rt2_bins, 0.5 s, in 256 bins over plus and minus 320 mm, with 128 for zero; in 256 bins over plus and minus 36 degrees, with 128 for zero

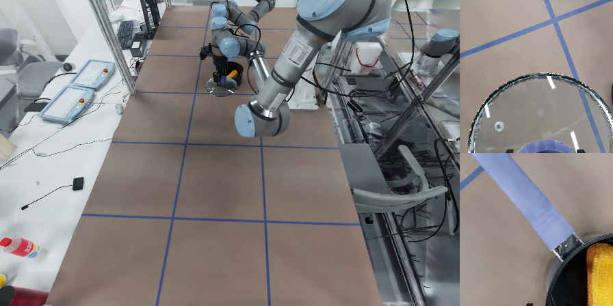R 447 -194 103, 0 0 -100, -75 66 0, 36. L 429 87 170, 0 0 -100, -35 -94 0, 63. Camera 353 1142 1000, 2 -57 -82, -100 -3 0

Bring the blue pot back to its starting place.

0 128 128 132 128 128 128 153 128 128 128 128 128 128 191
